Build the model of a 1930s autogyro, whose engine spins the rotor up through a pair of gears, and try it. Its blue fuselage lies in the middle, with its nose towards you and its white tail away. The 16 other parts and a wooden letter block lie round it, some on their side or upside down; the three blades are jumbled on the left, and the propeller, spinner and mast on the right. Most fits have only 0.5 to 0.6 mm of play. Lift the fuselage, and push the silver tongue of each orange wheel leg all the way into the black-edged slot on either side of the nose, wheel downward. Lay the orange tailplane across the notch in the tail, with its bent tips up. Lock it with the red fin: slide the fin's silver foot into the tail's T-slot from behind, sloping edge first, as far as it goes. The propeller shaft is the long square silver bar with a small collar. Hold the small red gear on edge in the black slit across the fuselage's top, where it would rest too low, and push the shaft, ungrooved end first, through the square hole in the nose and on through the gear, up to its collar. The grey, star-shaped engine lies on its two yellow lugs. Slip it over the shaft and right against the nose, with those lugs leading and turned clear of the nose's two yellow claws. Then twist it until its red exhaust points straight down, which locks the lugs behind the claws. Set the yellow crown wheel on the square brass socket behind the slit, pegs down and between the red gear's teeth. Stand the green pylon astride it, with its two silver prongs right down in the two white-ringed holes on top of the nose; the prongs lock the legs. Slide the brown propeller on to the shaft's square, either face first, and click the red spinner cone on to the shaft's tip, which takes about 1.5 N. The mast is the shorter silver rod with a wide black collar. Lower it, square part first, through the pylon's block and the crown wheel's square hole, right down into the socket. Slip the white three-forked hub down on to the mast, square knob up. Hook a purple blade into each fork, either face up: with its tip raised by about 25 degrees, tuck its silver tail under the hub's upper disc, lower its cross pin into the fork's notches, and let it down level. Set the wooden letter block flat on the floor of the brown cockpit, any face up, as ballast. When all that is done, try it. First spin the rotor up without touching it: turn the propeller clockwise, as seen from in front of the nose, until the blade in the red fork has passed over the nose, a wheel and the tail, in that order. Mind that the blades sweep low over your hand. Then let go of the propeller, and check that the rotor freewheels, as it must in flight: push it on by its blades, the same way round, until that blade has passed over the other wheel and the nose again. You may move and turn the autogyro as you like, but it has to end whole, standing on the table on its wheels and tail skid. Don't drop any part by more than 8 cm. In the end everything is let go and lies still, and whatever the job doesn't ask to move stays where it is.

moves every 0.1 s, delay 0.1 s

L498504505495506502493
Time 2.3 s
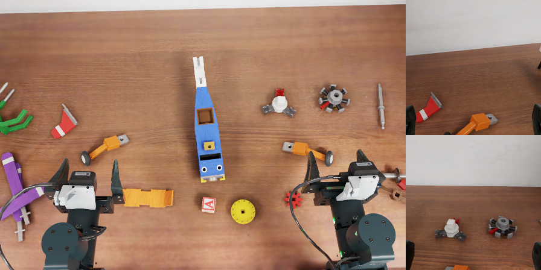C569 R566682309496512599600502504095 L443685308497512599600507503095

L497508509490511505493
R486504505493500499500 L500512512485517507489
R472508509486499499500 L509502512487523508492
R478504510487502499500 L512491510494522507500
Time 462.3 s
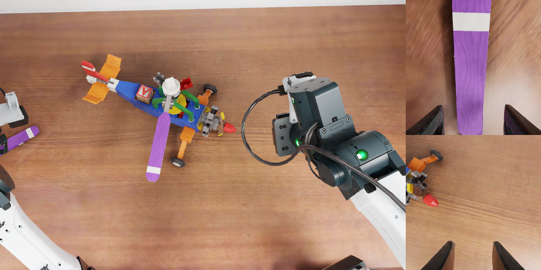C569 R539669322487582556598501521031 L376721328501600499558499419049

R454488513502485501490 L500482502499481506500
R453489512502484501495 L499482502499480506500
R452491510501485501490 L498484502500480506500
R452493508501485501490 L499486501499480506500
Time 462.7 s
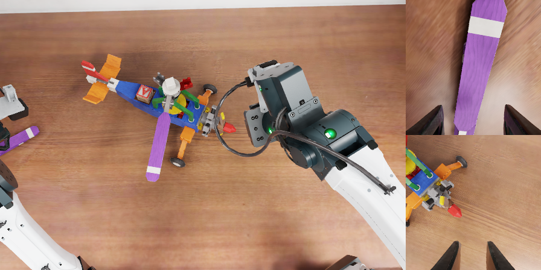C569 R524668327479582553593500536017 L377719329497600496572499431049

R452493507501485501495 L500488500499480506500
R451495505501485501494 L500488502499480506500
R450496504501485502494 L500489501499479506500
R450497502501485502500 L499490501499480506500
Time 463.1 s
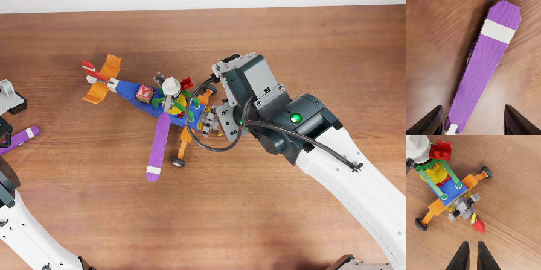C569 R512668329474583550588499547006 L377717330495600494582501443049

R450498500501485502496 L499493500498479506500
R450499498501485501500 L500494499498480506500
R451499497501485501500 L500496499498480506500
R451501496501485501500 L500498498498480506500
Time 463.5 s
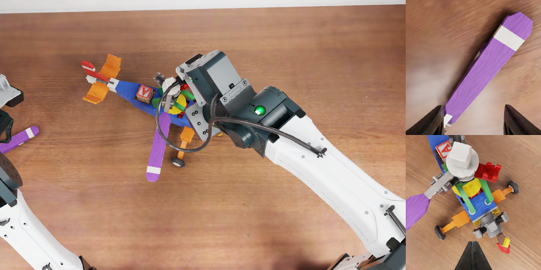C569 R497669329468583545581499559000 L378715331492599492591504459049

R451502494501486502500 L499497499498479507500
R452503493501486502500 L500498499498480506500
R452504491500486502500 L500498499498478507500
R452504489500486501500 L500500498497476507500
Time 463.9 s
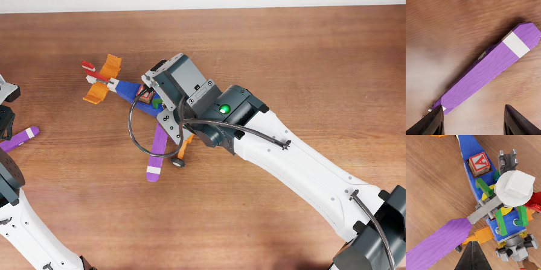C569 R482672328462583540571499570000 L378714331488599489597510478049

R462502491501489502500 L500501498498480506500
R476499493501492502500 L499500499498479508500
R488496497501496502500 L499499499498477509500
R491494499501497502500 L500499499499474510500
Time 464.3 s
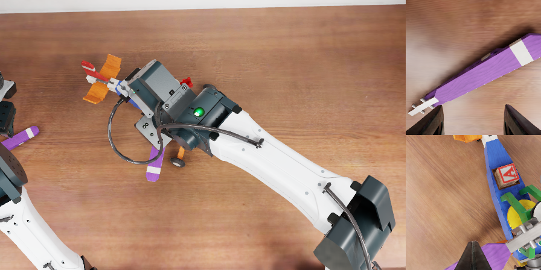C569 R474674326459584537566499575000 L379713331485598485599514495049

R491495499501497502500 L500499499499473511500
R492495499501497502500 L499498498500472511500
R492496498500497502500 L499498498500472512500
R493497498 L499498497500472512500
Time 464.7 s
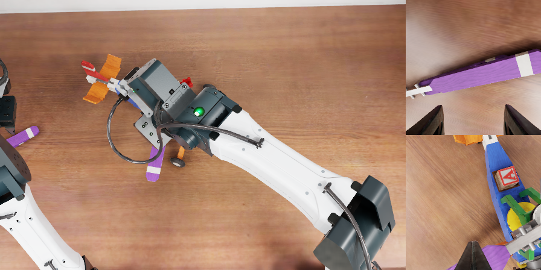C569 R474673326458583537565500576000 L380713332481596481595523522049

R494499498 L499498498500472513500
R497500498 L498498498501472513500
L498498498502472514500
L498498498502472514500
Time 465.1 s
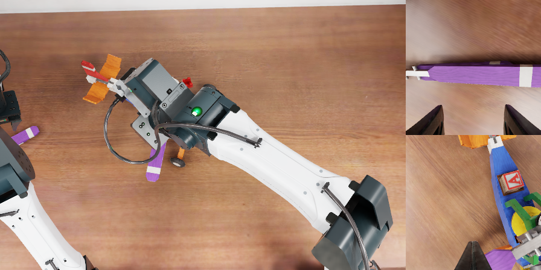C569 R472673325457583536564500577000 L380712332477595477585531542049

L498497497502472515500
L498498498503473515500
L498497497503473516500
L498497497504473516500
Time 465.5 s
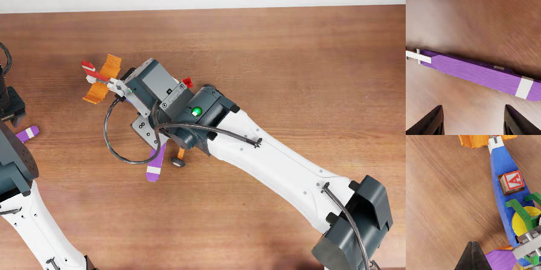C569 R472673325456583536564501577000 L381711332472593474568538563049

L498497497504473516500
L498497497504473516500
L498497497504474516500
L498497498505474517500
